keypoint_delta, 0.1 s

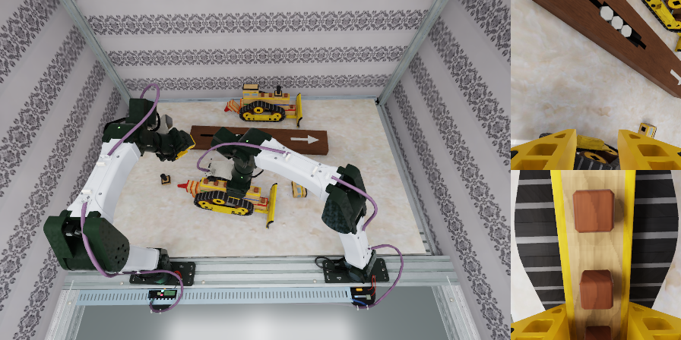R -72 707 333, -26 96 -5, 13 8 99, 31. L -225 640 445, 41 81 43, 76 -56 32, 27. Camera 848, -1 87 49, 100 1 0

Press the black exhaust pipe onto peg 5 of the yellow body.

R506523496533510547525502485 L499495502498499504498499504
